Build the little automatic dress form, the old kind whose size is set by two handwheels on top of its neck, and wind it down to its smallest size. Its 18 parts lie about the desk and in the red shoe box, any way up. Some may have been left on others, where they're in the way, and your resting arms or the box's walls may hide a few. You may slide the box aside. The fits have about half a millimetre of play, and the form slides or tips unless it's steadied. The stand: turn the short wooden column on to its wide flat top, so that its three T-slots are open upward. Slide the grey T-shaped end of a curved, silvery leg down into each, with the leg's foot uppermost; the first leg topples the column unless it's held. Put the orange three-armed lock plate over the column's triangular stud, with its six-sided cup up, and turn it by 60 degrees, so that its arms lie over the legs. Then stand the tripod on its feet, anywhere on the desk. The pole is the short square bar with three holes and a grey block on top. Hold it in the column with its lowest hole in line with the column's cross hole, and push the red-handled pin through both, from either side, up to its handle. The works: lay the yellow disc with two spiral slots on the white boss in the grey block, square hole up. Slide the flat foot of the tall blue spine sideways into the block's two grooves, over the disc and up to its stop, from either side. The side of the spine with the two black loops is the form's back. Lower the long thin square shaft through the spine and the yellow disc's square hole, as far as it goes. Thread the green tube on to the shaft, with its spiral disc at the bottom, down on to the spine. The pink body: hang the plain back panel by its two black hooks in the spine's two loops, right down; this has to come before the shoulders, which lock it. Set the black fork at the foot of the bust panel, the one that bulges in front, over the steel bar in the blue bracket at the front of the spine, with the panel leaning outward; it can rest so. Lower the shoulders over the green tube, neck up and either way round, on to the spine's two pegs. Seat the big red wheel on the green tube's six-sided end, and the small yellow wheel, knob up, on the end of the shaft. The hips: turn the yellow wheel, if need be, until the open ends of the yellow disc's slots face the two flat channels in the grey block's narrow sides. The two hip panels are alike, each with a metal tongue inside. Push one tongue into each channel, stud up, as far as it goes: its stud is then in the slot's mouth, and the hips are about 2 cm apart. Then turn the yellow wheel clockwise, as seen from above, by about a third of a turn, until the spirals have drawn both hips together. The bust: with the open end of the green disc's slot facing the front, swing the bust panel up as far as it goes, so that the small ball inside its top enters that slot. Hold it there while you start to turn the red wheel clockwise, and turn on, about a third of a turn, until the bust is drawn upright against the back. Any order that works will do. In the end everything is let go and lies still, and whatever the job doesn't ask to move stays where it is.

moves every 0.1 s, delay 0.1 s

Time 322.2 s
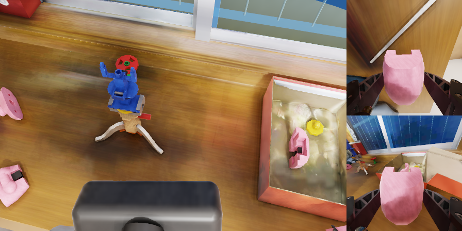C560 R591680283477542588597517517072e563604181 L323702346470594515460502408072e384591290

R492490505501498503490 L514497502499500496490
R491490505501498503490 L515497503499500496490
R490490506501497502490 L515497503498500496490
R490490506501497502490 L515497503498500496490
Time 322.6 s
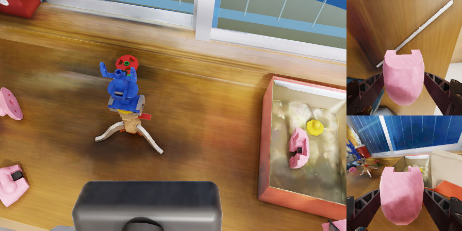C560 R587676285473539588596520520072e563603181 L329701347476596513461502408072e385589290

R490490506501497503490 L516496504499500496490
R490490506501497503490 L516497503499499496490
R490490506501497503490 L516497503499500496490
R491491506501498502490 L514497502499500496490
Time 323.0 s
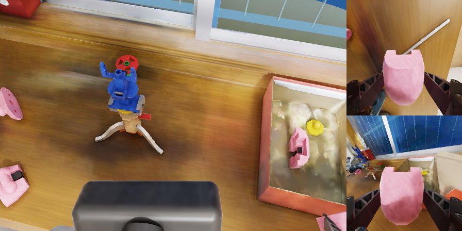C560 R584672288469537588594524524072e564602181 L335700347481598511462503408072e385588290

R491492506501497502490 L514497502499500496490
R490491506501497502490 L515497503499500496490
R489491507501497502490 L516496504498500496490
R489491507501497503490 L515496503498500496490
